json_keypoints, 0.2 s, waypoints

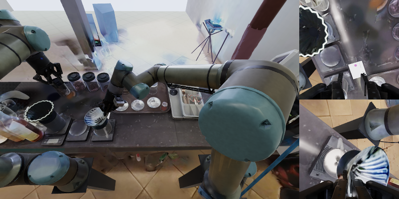R 274 229 176, -28 46 -84, -41 74 53, 6. L 385 464 310, -8 -16 -98, 94 -34 -2, 34. Camera -106 -4 772, 63 -3 -78, -3 -100 1
{"right": {"points": [307.3, 173.8, 277.1, 279.2, 219.0, 168.7, 268.5, 238.2, 182.6]}, "left": {"points": [394.7, 482.9, 428.0, 410.4, 454.4, 309.4, 359.4, 472.8, 310.6]}}

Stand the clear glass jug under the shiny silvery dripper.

{"right": {"points": [306.9, 173.9, 276.8, 285.0, 208.3, 160.6, 262.3, 249.0, 190.0]}, "left": {"points": [394.9, 482.9, 428.1, 410.8, 454.2, 309.4, 359.5, 472.8, 310.7]}}
